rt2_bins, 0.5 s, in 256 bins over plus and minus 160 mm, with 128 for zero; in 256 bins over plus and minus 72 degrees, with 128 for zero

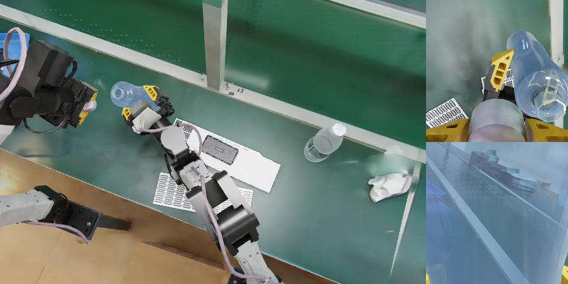R 349 193 146, 51 85 7, 79 -50 34, 62. L 251 244 286, 35 -9 -93, 91 -19 36, 32. Camera 74 -122 1031, 25 9 -96, 35 -94 0

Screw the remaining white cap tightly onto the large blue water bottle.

0 128 128 127 128 128 128 101 144 117 136 125 131 132 184
